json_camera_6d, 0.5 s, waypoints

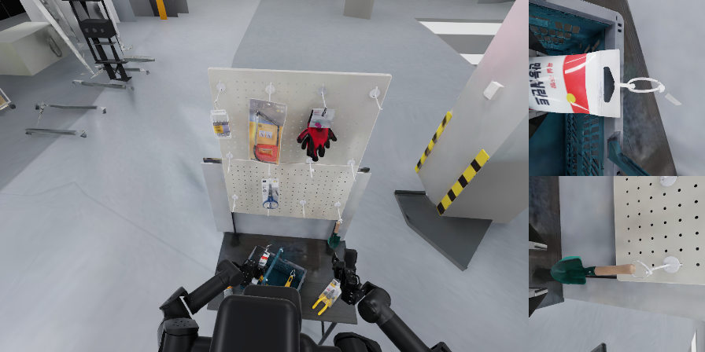R 341 366 1142, 10 -27 96, 99 9 -8, 36. L -20 480 1355, 29 14 95, 88 34 -32, 45. Camera 1406, 0 -70 -71
{"right": {"position": [0.341, 0.366, 1.142], "rotation": [0.061, -0.960, -0.272, 0.993, 0.086, -0.081], "gripper": 0.036}, "left": {"position": [-0.020, 0.480, 1.355], "rotation": [0.365, -0.931, 0.026, 0.884, 0.337, -0.325], "gripper": 0.045}}

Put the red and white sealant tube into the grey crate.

{"right": {"position": [0.341, 0.366, 1.142], "rotation": [0.061, -0.960, -0.272, 0.993, 0.086, -0.081], "gripper": 0.037}, "left": {"position": [-0.018, 0.489, 1.362], "rotation": [0.375, -0.926, 0.049, 0.879, 0.338, -0.336], "gripper": 0.061}}
